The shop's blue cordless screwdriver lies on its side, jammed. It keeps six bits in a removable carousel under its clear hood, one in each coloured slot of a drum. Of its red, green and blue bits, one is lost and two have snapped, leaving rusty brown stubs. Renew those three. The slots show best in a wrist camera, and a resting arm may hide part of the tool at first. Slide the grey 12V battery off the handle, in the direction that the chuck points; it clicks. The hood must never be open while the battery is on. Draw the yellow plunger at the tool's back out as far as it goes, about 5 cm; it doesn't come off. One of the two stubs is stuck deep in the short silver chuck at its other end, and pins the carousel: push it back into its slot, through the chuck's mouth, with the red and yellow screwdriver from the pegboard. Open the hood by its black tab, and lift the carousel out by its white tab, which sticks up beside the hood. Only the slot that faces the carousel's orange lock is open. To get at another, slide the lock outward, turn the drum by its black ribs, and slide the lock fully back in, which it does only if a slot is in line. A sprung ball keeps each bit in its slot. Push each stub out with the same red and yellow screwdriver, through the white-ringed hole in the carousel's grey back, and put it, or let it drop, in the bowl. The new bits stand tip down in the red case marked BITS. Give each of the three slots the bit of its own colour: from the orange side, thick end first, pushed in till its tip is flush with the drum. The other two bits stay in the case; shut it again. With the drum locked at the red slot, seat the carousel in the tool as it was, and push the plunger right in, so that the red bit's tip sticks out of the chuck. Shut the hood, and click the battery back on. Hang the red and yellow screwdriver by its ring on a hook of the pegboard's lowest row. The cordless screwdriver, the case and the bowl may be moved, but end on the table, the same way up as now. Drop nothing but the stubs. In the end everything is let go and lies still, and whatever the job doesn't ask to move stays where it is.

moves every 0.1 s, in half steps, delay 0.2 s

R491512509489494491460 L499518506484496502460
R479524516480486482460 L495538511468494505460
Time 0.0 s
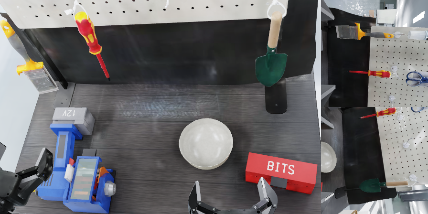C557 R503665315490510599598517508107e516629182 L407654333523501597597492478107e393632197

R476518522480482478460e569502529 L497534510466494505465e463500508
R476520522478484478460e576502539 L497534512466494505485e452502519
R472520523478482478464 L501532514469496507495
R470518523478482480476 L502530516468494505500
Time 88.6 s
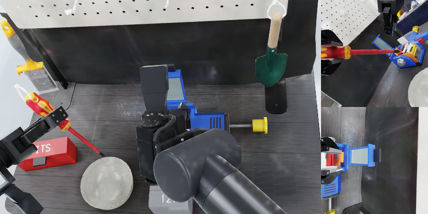C557 R478676351502573569600500496029e531619252 L422652344564524573434565537024e337589257

R520514478482502498500 L486464483525524512490
R510504497 L486466483525524512490
R504502500 L486468483523526512490
L486468483523526514490
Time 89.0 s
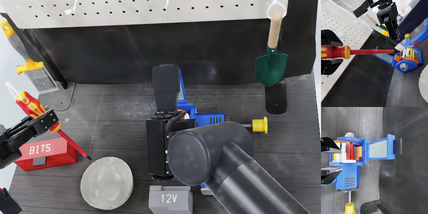C557 R481679346503582558600500495029e533618253 L421645339576517562439551561024e333585255

L486466485525524512490
L486464485525524512490
L487478493515512507490
L488480497513510505490
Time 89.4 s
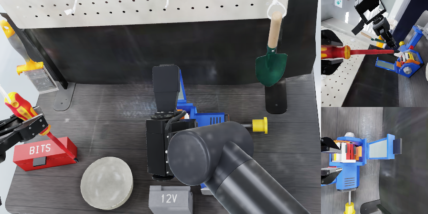C557 R481679346503582558600500495029e533618253 L421638333587514548450534580024e331581253

L493478491517516506490
L489476495517514508490
L492484499509506505490
L492486501508506503490
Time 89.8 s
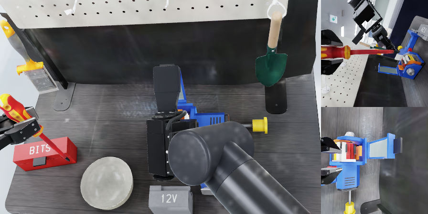C557 R481679346503582558600500495029e533618253 L420635331591514540458524588024e330579252

L495484494510508503490
L492482499510508503490
L492484497510508503490
L492484499511508505490
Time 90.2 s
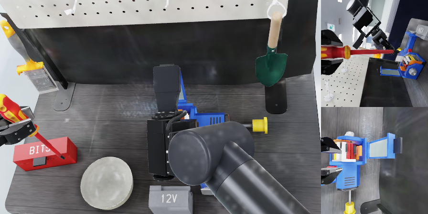C557 R481679346503582558600500495029e533618253 L419633329593514534463519591024e330578252

L494486499508506503490
Re507494505 L494490505
Re507494505 L494496505
L494496503
